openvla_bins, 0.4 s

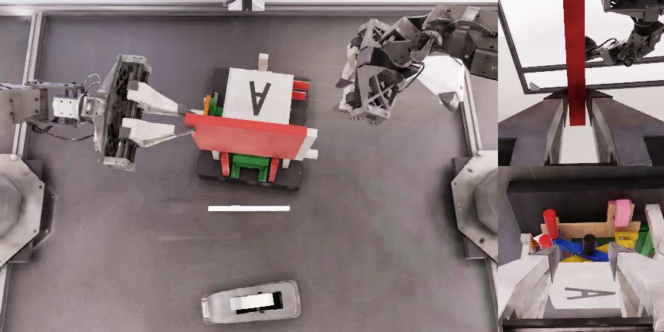R 147 -116 708, -36 23 90, -15 94 -29, 37. L -82 -59 594, 99 12 -3, 12 -98 16, 12. Camera 798, 1 -30 -96

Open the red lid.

128 128 128 128 128 128 154 127 135 128 141 129 127 45
